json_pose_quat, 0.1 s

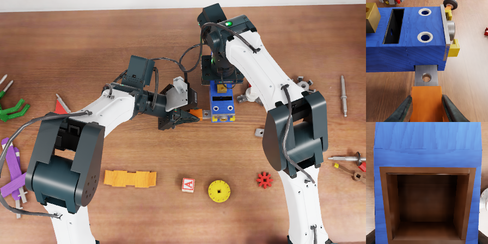R 452 -84 85, 10 -1 -100, 0 -100 1, 56. L 359 -12 83, -3 -86 -51, -100 0 6, 25. Camera 24 20 904, 36 0 -93, -3 -100 -1
{"right": {"position": [0.452, -0.084, 0.085], "rotation": [0.006, 0.999, 0.000, 0.049], "gripper": 0.056}, "left": {"position": [0.359, -0.012, 0.083], "rotation": [0.366, 0.624, -0.606, 0.331], "gripper": 0.025}}

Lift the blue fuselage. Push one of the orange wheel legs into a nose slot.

{"right": {"position": [0.451, -0.082, 0.085], "rotation": [0.006, 0.999, 0.003, 0.053], "gripper": 0.015}, "left": {"position": [0.359, -0.021, 0.082], "gripper": 0.000}}
